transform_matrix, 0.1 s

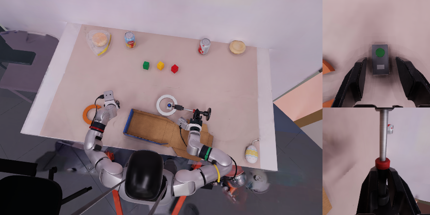R 365 -206 104, 96 -10 -26, 26 -1 97, 13. L 404 268 12, 60 20 -77, 32 -95 0, 44. Camera 2 -39 1057, 36 2 -93, 10 -99 2
right matrix: 0.104 0.262 0.960 0.365 0.994 -0.014 -0.104 -0.206 -0.013 0.965 -0.262 0.104; gripper: 0.013
left matrix: 0.730 0.325 0.602 0.404 0.254 -0.946 0.203 0.268 0.635 0.005 -0.773 0.012; gripper: 0.044

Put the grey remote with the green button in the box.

right matrix: 0.104 0.262 0.959 0.365 0.995 -0.015 -0.103 -0.206 -0.013 0.965 -0.262 0.104; gripper: 0.000
left matrix: 0.729 0.325 0.603 0.404 0.254 -0.946 0.203 0.268 0.636 0.005 -0.772 0.012; gripper: 0.040
